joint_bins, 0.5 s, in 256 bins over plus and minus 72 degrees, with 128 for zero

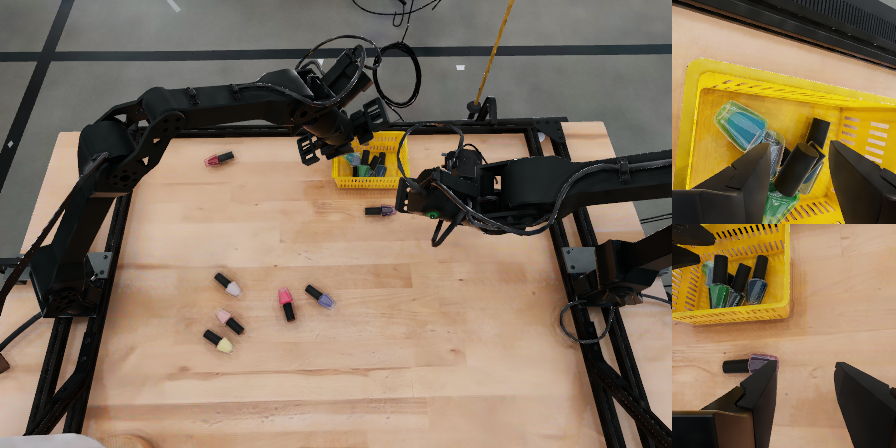R joints -9 86 55 -39 33 79, 146 -164 117, 59 19 -78, -1 -97 -24, 28. L joints 32 135 111 -34 1 -70, 289 -44 66, 24 -47 -85, 13 -85 51, 28. Camera -197 13 742, 42 -1 -91, -2 -100 0

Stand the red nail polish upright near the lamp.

128 128 128 128 128 128 91 138 121 136 95 138 168 93
